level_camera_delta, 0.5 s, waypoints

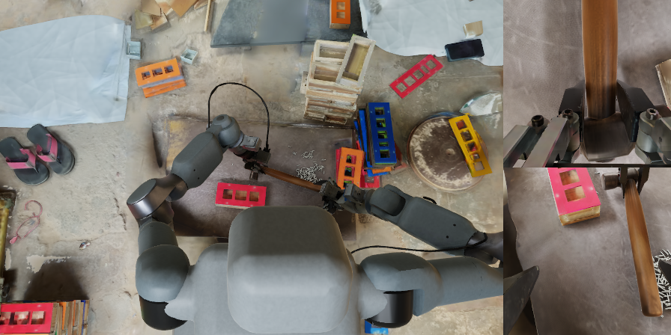R 193 1334 314, -64 73 23, 34 0 94, 101. L 47 1447 447, 46 87 -18, -34 -1 -94, 26. Camera 1487, 0 95 30, 100 0 0

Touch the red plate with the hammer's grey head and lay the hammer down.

R500500500500500500501 L477458439494491496474
